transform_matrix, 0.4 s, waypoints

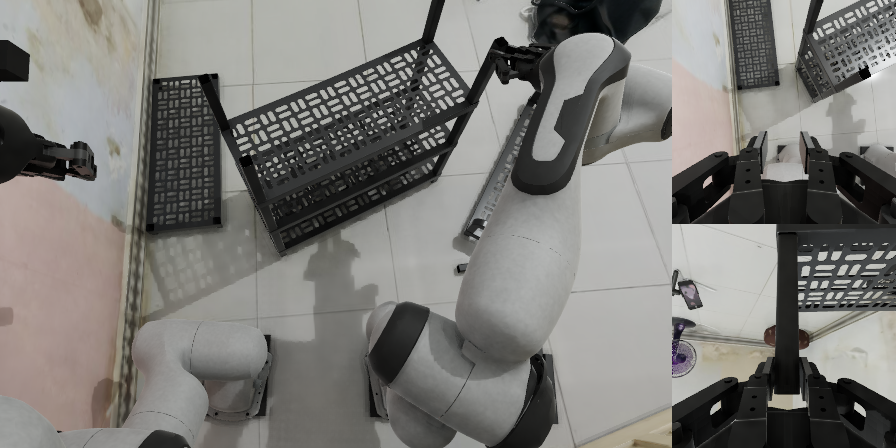R 530 -356 562, 76 41 -50, -47 88 0, 21. L 180 279 747, 28 0 -96, 1 -100 0, 30. Camera -50 -39 1190, 35 0 -94, 1 -100 1
right matrix: -0.442 -0.474 0.762 0.530 -0.233 0.880 0.413 -0.356 -0.866 0.005 -0.500 0.562; gripper: 0.021
left matrix: 0.960 0.006 0.279 0.180 0.005 -1.000 0.003 0.279 0.279 -0.001 -0.960 0.747; gripper: 0.030

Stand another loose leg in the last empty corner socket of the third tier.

right matrix: -0.450 -0.464 0.763 0.531 -0.235 0.886 0.400 -0.356 -0.862 0.001 -0.507 0.548; gripper: 0.000
left matrix: 0.960 0.002 0.280 0.180 0.001 -1.000 0.005 0.279 0.280 -0.004 -0.960 0.747
